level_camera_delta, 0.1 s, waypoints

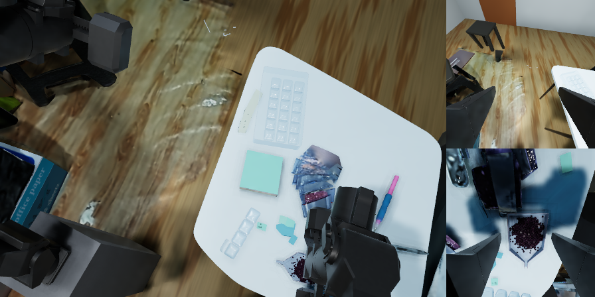R 156 665 1, -1 100 -4, -22 -4 -97, 69. L -178 399 333, 32 64 69, 91 -1 -41, 86. Camera 683, 0 94 33, 100 0 0

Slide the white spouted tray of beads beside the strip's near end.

R500503500500500500487
